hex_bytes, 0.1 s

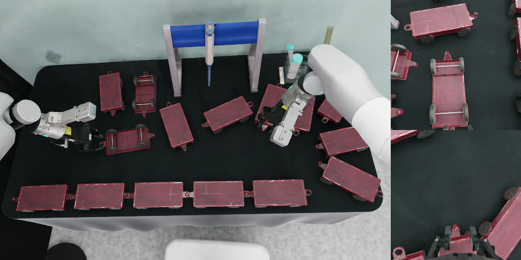R 168 809 359, -35 93 -10, -86 -27 43, 31. L -373 813 322, 46 89 6, 13 0 -99, 31. Camera 886, -6 92 40, 100 7 0

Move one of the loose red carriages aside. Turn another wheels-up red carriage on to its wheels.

7F78078088048017F78B97C87E17F77FF8177ED8B4
